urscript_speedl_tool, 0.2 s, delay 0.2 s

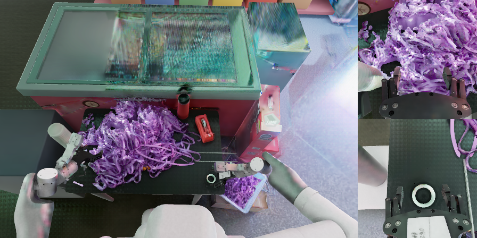R 180 1075 252, -71 71 -2, -2 1 100, 65. L -372 929 335, 25 67 70, 94 0 -33, 70. Camera 1128, 1 88 47, 100 -1 0

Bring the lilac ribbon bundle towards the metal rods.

speedl(in_tool([0.019, -0.001, -0.006, 0.00, -0.43, 0.00]), a=5) # right
rq_move(12) # right
speedl(in_tool([-0.137, -0.048, -0.016, -0.01, -0.08, -0.02]), a=5) # left
rq_move(0) # left
